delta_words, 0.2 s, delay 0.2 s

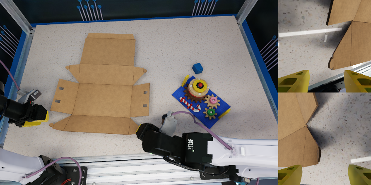R 22 635 127, -46 78 42, 72 60 -33, 55. L -375 626 177, 47 87 -11, 88 -45 16, 41. Camera 696, -1 91 42, 100 1 0

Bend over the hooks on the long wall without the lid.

R left 1 up 5 away 5 tipaway 2 cw 2 tipleft 1 open 1 L right 6 near 5 tipnear 1 tipright 2 close 1
